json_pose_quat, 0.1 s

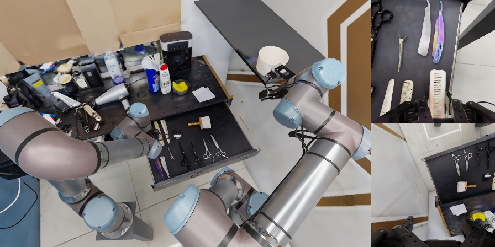R 379 -372 409, 47 1 -88, 0 100 2, 87. L 393 179 11, -2 -2 -100, -43 90 -1, 32. Camera -134 -2 1035, 54 -2 -84, -3 -100 1
{"right": {"position": [0.379, -0.372, 0.409], "rotation": [0.243, 0.004, 0.970, 0.007], "gripper": 0.087}, "left": {"position": [0.393, 0.179, 0.011], "rotation": [0.011, 0.221, -0.975, 0.006], "gripper": 0.032}}

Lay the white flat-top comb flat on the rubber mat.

{"right": {"gripper": 0.088}, "left": {"position": [0.382, 0.210, 0.030], "rotation": [0.011, 0.256, -0.967, 0.006], "gripper": 0.000}}
